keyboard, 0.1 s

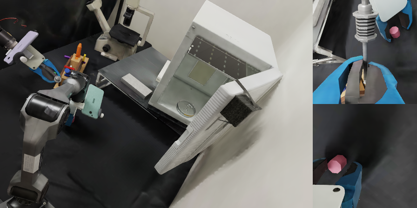R -99 847 654, -1 99 12, 4 12 -99, 50. L -200 721 755, 83 56 -3, -39 55 -73, 5. Camera 867, 26 66 71, 93 -37 0

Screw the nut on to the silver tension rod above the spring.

R> x40 L> x5
